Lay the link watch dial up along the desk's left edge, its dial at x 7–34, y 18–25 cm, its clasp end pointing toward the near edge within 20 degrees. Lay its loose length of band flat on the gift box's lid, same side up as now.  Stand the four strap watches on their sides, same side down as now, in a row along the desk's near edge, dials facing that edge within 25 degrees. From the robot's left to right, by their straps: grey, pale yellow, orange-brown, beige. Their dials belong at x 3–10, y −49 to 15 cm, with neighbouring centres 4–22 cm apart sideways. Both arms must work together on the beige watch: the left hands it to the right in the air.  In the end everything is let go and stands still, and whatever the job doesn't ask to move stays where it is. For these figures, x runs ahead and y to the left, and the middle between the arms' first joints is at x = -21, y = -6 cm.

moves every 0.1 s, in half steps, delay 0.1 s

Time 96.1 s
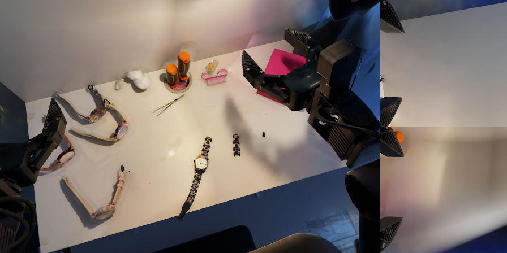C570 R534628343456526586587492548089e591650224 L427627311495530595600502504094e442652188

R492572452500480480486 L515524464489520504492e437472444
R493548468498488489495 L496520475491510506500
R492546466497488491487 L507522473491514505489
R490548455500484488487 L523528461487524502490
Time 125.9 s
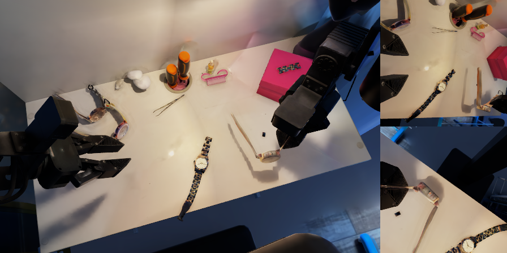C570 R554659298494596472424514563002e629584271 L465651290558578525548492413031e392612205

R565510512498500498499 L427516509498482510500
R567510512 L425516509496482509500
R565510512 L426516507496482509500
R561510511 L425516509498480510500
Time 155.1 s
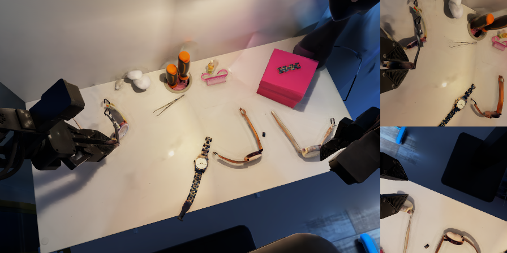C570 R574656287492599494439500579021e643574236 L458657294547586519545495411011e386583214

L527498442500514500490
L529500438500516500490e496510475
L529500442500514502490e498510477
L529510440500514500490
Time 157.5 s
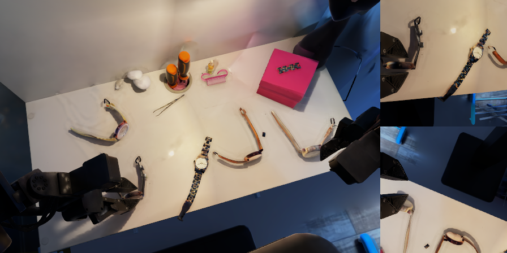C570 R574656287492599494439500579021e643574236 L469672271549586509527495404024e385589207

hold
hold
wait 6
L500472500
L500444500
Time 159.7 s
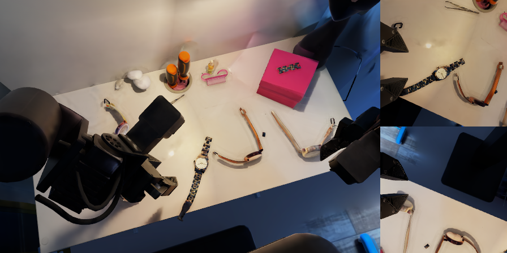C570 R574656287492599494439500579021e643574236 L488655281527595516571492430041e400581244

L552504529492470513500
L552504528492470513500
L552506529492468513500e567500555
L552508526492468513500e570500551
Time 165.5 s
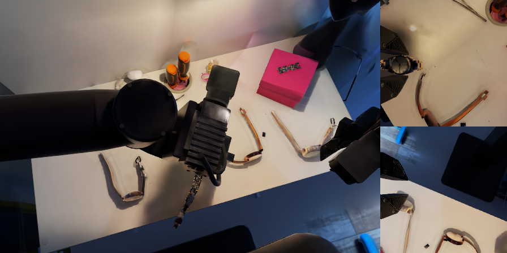C570 R574656287492599494439500579021e643574236 L508662290503599510596500471033e426577265

hold
hold
hold
hold
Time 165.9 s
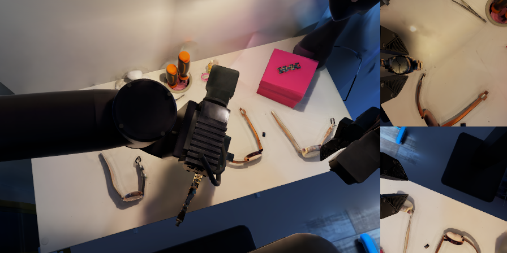C570 R574656287492599494439500579021e643574236 L507662290503599510596500471033e426577265

hold
hold
hold
hold
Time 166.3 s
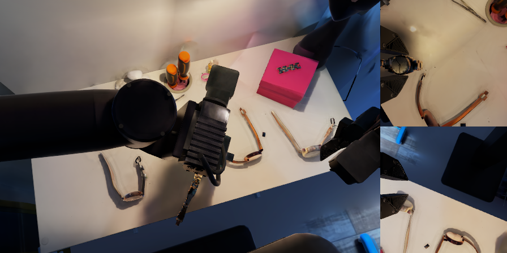C570 R574656287492599494439500579021e643574236 L507662290503599510596500471033e425577265

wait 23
L498476498506498499490
L497450495513498496490
L499416494519498493490
L497394493523496494490
L498384489526496492490
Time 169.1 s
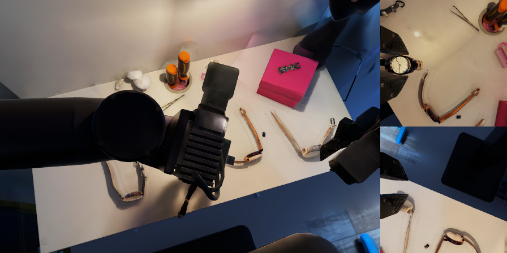C570 R574656287492599494439500579021e643574236 L507650288505598520596501473033e421572262

L495384491526494492490
L483386491528494493490e463428455
L473388491532494491490e456428441
L450422497521490496490
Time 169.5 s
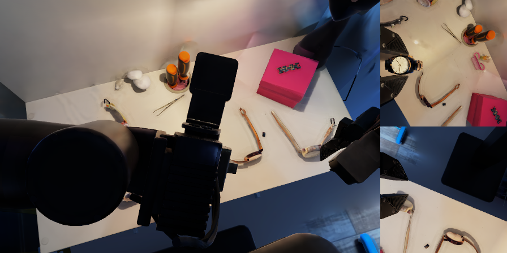C570 R574656287492599494439500579021e643574236 L505628285509592537597500477033e414561255

L435460499506486499490
L429476500502482500490
L457484501502490498490e473480459
L457492501502490498490e472484454
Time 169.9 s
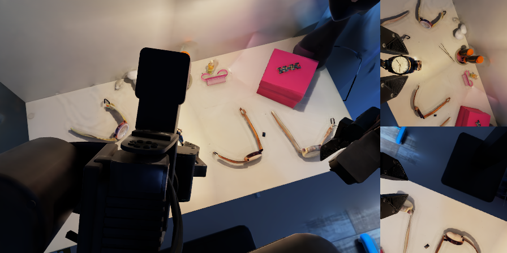C570 R574656287492599494439500579022e643574236 L493619284506590543599500486033e404557243

L437498499502486502490
L425502497500486500490
L452502498498490498490
L452500496500488498490
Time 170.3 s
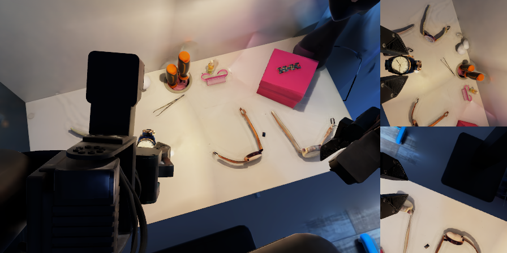C570 R574656287492599494439500579022e643574236 L481619284503590544600500493033e397557233

L439502487500488500490e468506439
L427502485500486500490e465510425
L452498494500490500490
L456500486500490500490
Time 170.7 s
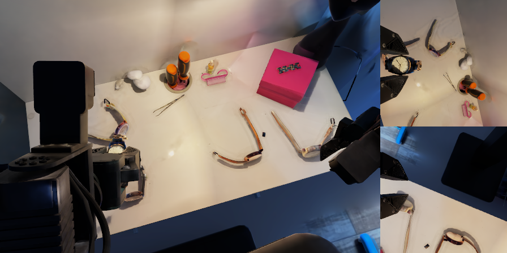C570 R574656287492599494439500579022e643574236 L470620281499590543600500501033e391559221

L443502476500486500490
L434502470500484498490
L457502480500490498490
L459502477500490498490
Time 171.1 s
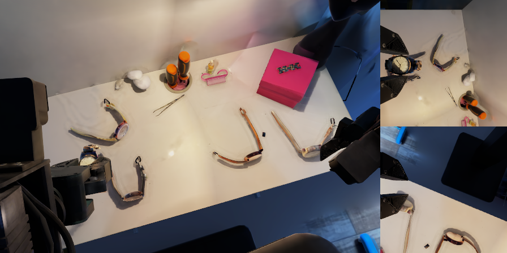C570 R574656287492599494439500579022e643574236 L459620277496590543600500510033e386564209

L449502465500488500490
L440502459500486500490
L462502475500490498490
L464502473500490498490
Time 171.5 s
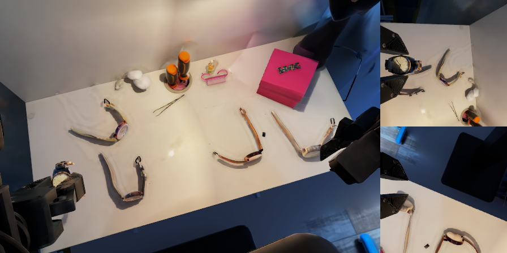C570 R574656287492599494439500579022e643574236 L449620270492590543599500517033e384571195

L454502459500488500490
L445500454500486498490
L464498471500490498490
L463506477500488498490
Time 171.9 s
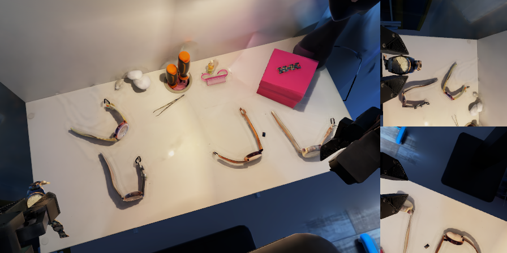C570 R574656287492599494439500579022e643574236 L440621262490591541597500524033e386579181

L451514467500488500490
L447518464500486500490
L465540490498490498490
L479560515
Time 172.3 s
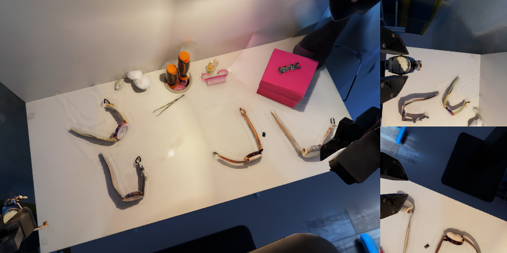C570 R574656287492599494439500579022e643574236 L432624257486590541595500531033e389584169

L490548510
L490542521500500500490e497480504
L485546540e493476515
L492540523498500500490
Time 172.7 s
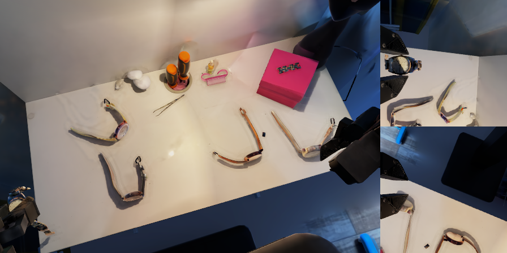C570 R574656287492599494439500579022e643574236 L428632263485589543595500532033e390583168

L492536531502500500490
L485538548506500501490
L492530535502500500490
L490530535504500501490
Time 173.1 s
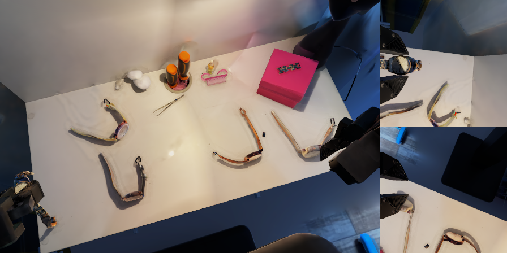C570 R574656287492599494439500579022e643574236 L425639270484587546595500532034e388582172

L485536550508502501490
L490532535
L491532537504500501490
L485536552508500503490
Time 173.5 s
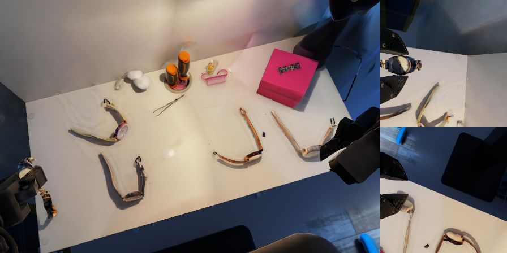C570 R574656287492599494439500579022e643574236 L422645279483585550595500532034e386582177

L490532535
L492532535504500501490
L487536552508500501490
L492532535
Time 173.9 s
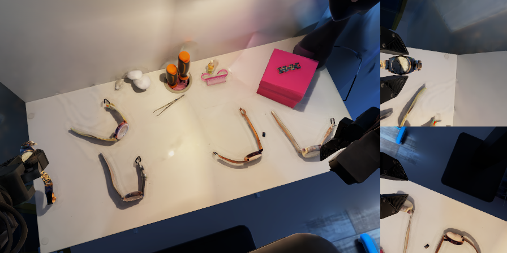C570 R574656287492599494439500579022e643574236 L419650289481582555595500533034e385582184

L489532537504502503490
L485534552509502504490
L490532535
L492532533504500501490
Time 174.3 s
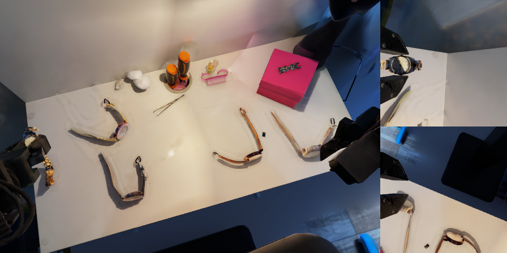C570 R574656287492599494439500579022e643574236 L416656298480579559595500532034e384583191

L485532550509500504490
L485538552511500504490
L487538550511500504490
L487540549509502504490
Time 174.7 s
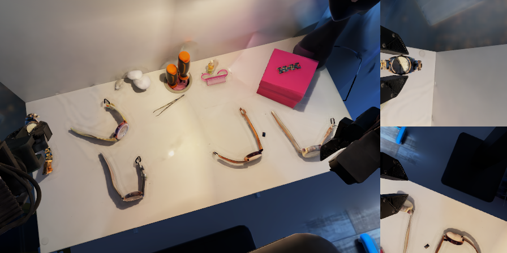C570 R574656287492599494439500579022e643574236 L413661308478573565595500533033e384585197

L490536547508502503490e504530533
L493526529e504526521
L504530503494500497490
L506530491487500496490
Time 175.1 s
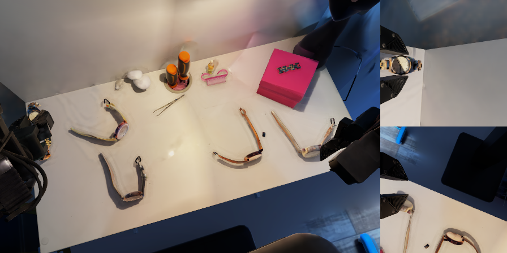C570 R574656287492599494439500579022e643574236 L410666315476570568595500532033e385589203

L508520489477500492490
L508508489472502489490
L505498493473502491490
L500494498475500492490
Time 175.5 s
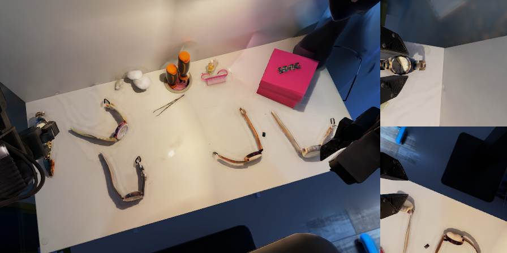C570 R574656287492599494439500579022e643574236 L412672310483584551595500532034e385588208

L502496500481500493490
L499498504479500494490
L502506498469500490490
L501504504467500490490
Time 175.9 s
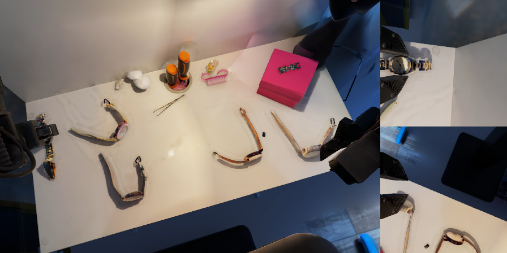C570 R574656287492599494439500579022e643574236 L413673308488593535595500532034e386586214

L501504506467500490490
L501502508483500495516
L498498510498500500516
L500500502500500500513
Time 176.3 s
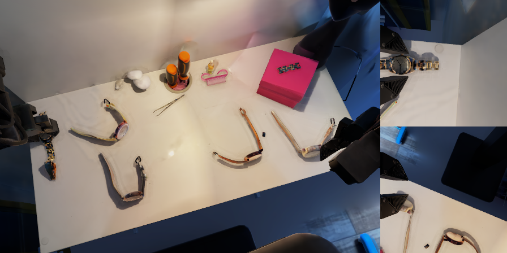C570 R574656287492599494439500579022e643574236 L413674308494598519595500532040e389584225

L500502500500500500505
hold
hold
hold
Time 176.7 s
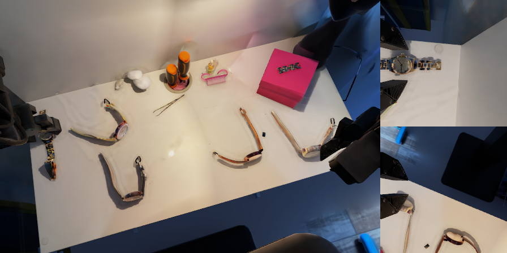C570 R574656287492599494439500579022e643574236 L413674308494598519595500532048e389584225

hold
hold
hold
hold
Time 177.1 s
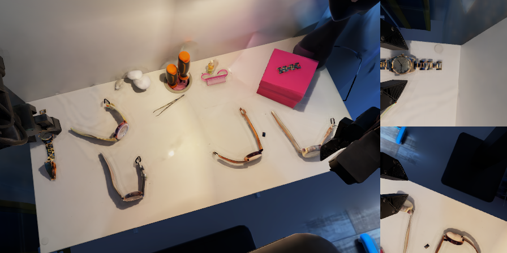C570 R574656287492599494439500579022e643574236 L413674308494598519595500532048e389584225

hold
hold
hold
hold
hold
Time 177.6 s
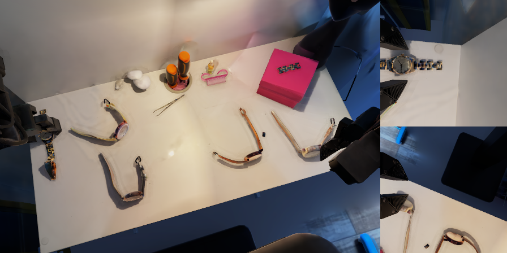C570 R574656287492599494439500579022e643574236 L413674308494598519595500532048e389584225

hold
hold
hold
hold
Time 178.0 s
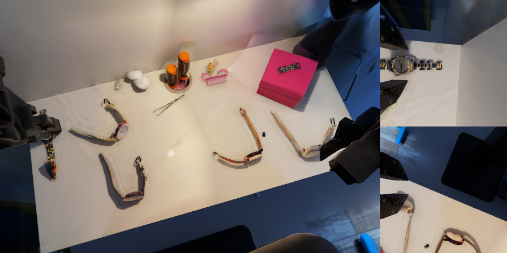C570 R574656287492599494439500579022e643574236 L413674308494598519595500532048e389584225

hold
hold
hold
hold
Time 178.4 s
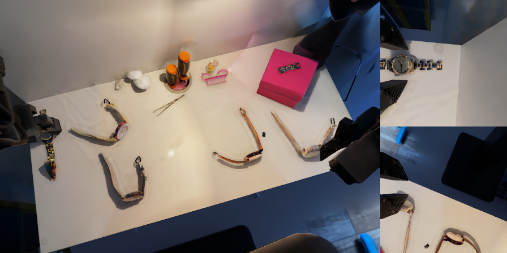C570 R574656287492599494439500579022e643574236 L413674308494598519595500532048e389584225

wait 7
L500470500
L500440500
L505416507
L513408508
L527430509508514499500
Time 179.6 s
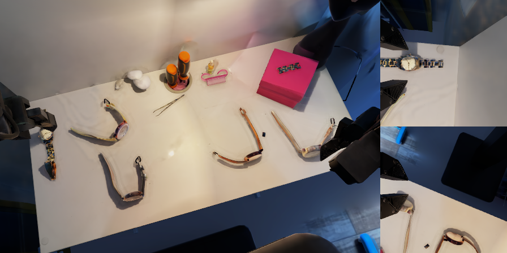C570 R574656287492599494439500579022e643574236 L415663307494598517595500532048e389581224

L535456508513528498500
L544480502513532496492
L552488503515534495492
L562496503513534496490
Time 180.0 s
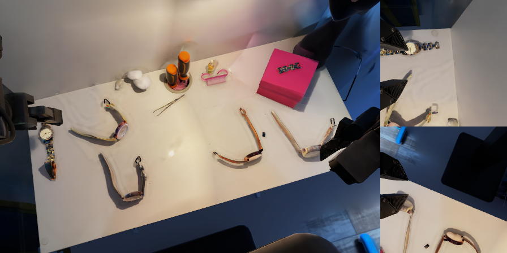C570 R574656287492599494439500579022e643574236 L424655309500596526599496512045e388579223

L569502502513534496493e501520504
L547502500507522497500e502518502
L543508496505520497495
L555508502511528496500
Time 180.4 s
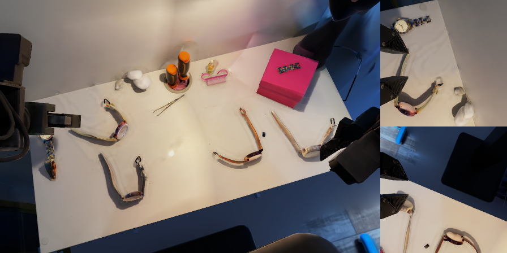C570 R574656287492599494439500579022e643574236 L435655309508594533599494491036e388581223

L565506501513534494500
L561508499513536496500
L555508500511532496500
L549508499509526497500
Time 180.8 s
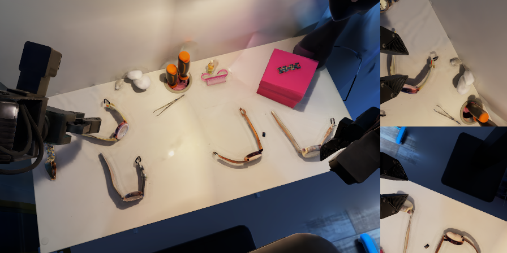C570 R574656287492599494439500579022e643574236 L447657310520590538594493467033e389583224

L539506499506520499500
L527502499504512499500
L518502501504510499494
L518502501505510497494
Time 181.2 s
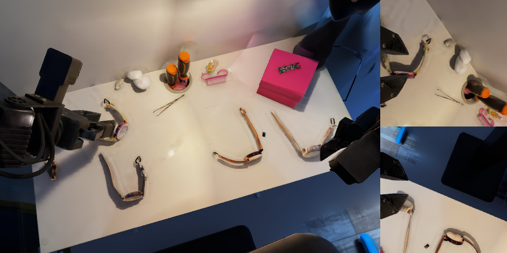C570 R574656287492599494439500579022e643574236 L454659310526588539589494455032e389584225

L518502499504510499500
L514502500502508498500
L516500501502508498500
L514500502504508499500
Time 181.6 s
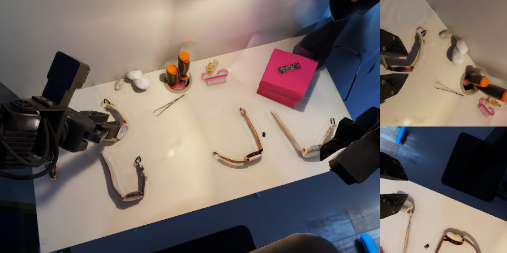C570 R574656287492599494439500579022e643574236 L457659310530587539586494449028e389585225

L516500501504508499500
L510500500
L504500501
hold
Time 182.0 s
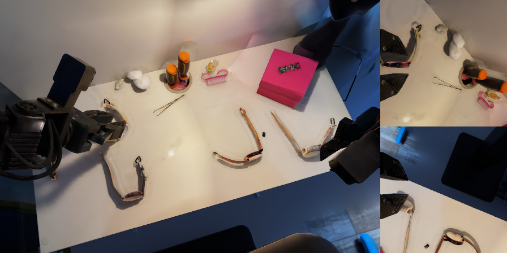C570 R574656287492599494439500579022e643574236 L459660310532586539583494445027e389586225

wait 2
L500516498
L501536496500504500500
L502550490
L501550494
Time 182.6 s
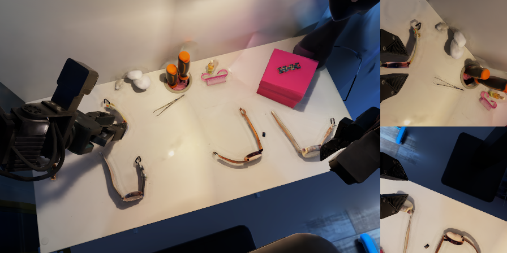C570 R574656287492599494439500579022e643574236 L460664310533586540582495444027e390587225

L501540496
L499534496
L498518498498498500473
L499508496498498500472
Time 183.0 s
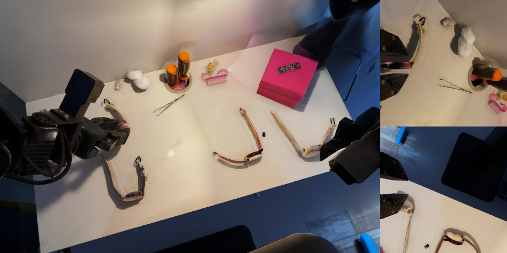C570 R574656287492599494439500579022e643574236 L460671310533586539582494444023e390590225

L498502500500500500483
L498502500500500500490
L498502500500500502490
L496502499500500502490
